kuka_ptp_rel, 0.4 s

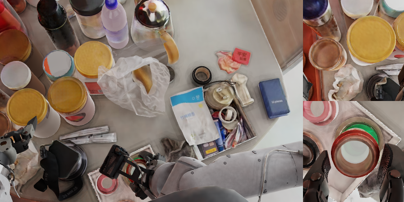R joints -41 -52 6 -124 -47 40 67, 273 -13 81, 30 31 -90, 71 -71 0, 68. L joints 89 -85 -92 -126 79 -7 -64, 456 235 208, 79 -13 -59, -15 -99 0, 121. Camera 190 -16 1019, 25 -8 -96, -31 -95 0

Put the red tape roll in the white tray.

R: PTP_REL {A1 -1.44, A2 -0.11, A3 0.44, A4 0.84, A5 -0.92, A6 -0.81, A7 -0.52}
R: GRIP(45.5)
